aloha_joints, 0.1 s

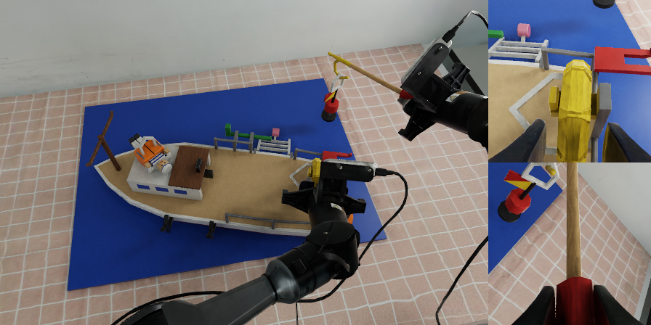R joints -14 80 -72 16 35 -70, 408 -369 280, 78 -6 -63, 44 -67 60, 21. L joints -69 126 -112 50 54 -73, 316 -184 166, 74 -24 -63, -32 -95 -1, 33. Camera 14 24 779, 53 -10 -84, -19 -98 0
[-1.210, 2.197, -1.953, 0.871, 0.941, -1.272, 0.32, -0.248, 1.402, -1.251, 0.283, 0.612, -1.226, 0.21]

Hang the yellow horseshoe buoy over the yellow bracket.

[-1.234, 2.060, -1.807, 0.880, 0.932, -1.247, 0.34, -0.145, 1.334, -1.245, 0.169, 0.645, -1.069, 0.00]
